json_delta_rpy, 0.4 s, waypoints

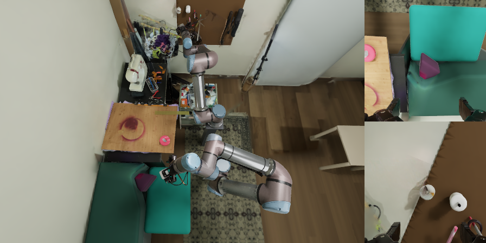R 310 -1061 325, 16 -98 -14, -91 -20 37, 87. L 374 281 404, 44 4 -90, -3 100 3, 87. Camera 284 394 1450, 1 -38 -93, -100 -2 0

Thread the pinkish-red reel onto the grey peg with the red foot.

{"right": {"position": {"x": 105.9, "y": 140.5, "z": 23.2}, "rotation": {"roll": 10.3, "pitch": 0.8, "yaw": 10.7}}, "left": {"position": {"x": -0.1, "y": 0.1, "z": 0.1}}}
